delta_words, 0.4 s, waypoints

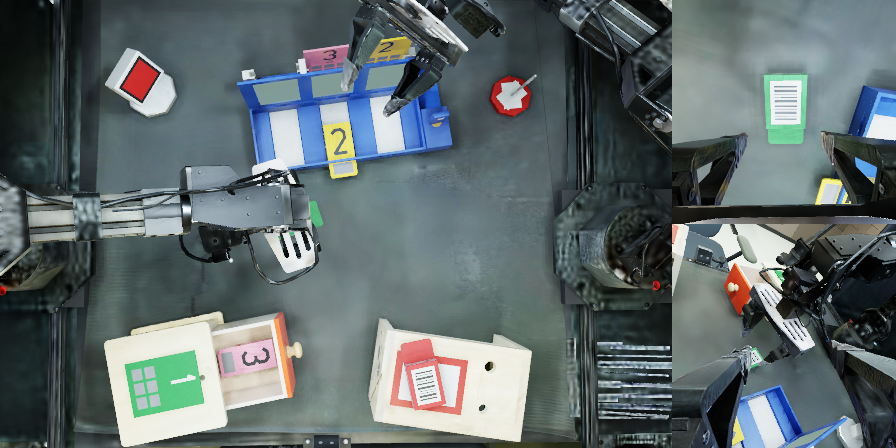R 53 602 181, -48 21 -85, -78 -55 30, 62. L -44 787 45, 0 100 0, -31 0 95, 63. Camera 853, 2 100 5, 100 -2 0

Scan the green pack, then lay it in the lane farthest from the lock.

R left 5 up 6 near 7 tipnear 4 tipleft 1 open 1 L right 0 open 1
